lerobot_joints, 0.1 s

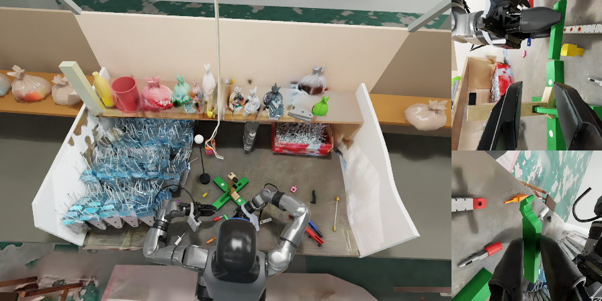R joints -109 -49 104 1 -38 -57 -20, 170 27 104, -47 66 -59, -37 46 81, 15. L joints -13 68 -2 -3 -5 -64 -45, 209 105 139, 15 -94 -31, -28 26 -93, 29. Camera -134 31 1120, 56 4 -83, 7 -100 1
{"right_j1.pos": -109.0, "right_j2.pos": -49.1, "right_j3.pos": 104.3, "right_j4.pos": 1.3, "right_j5.pos": -38.4, "right_j6.pos": -56.5, "right_j7.pos": -19.6, "right_grip.pos": 18, "left_j1.pos": -13.1, "left_j2.pos": 68.1, "left_j3.pos": -2.4, "left_j4.pos": -3.5, "left_j5.pos": -4.8, "left_j6.pos": -63.9, "left_j7.pos": -45.2, "left_grip.pos": 35}

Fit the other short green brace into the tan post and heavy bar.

{"right_j1.pos": -105.9, "right_j2.pos": -48.6, "right_j3.pos": 103.8, "right_j4.pos": 6.4, "right_j5.pos": -31.8, "right_j6.pos": -57.6, "right_j7.pos": -24.8, "right_grip.pos": 0, "left_j1.pos": -12.2, "left_j2.pos": 65.8, "left_j3.pos": 0.5, "left_j4.pos": -2.5, "left_j5.pos": -1.5, "left_j6.pos": -66.4, "left_j7.pos": -43.8, "left_grip.pos": 36}
